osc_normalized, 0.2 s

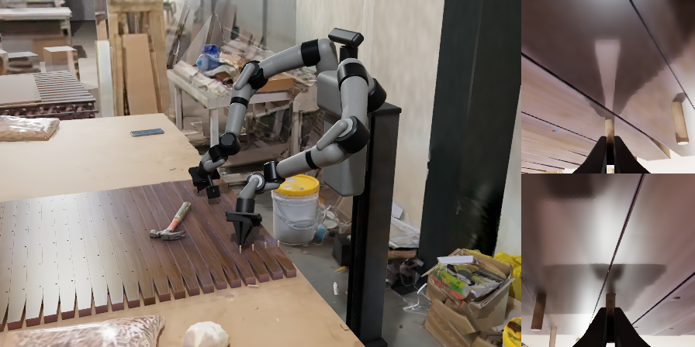R 449 -241 46, 10 -56 -83, 99 16 1, 4. L 445 251 47, 29 50 -82, -87 49 0, 4. Camera 902 1708 826, -31 -89 -34, -94 34 0

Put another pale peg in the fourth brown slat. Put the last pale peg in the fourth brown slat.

[-0.002, 0.013, -0.025, -0.002, -0.020, 0.009, 1.00, 0.000, -0.001, -0.020, 0.000, 0.000, 0.000, 1.00]
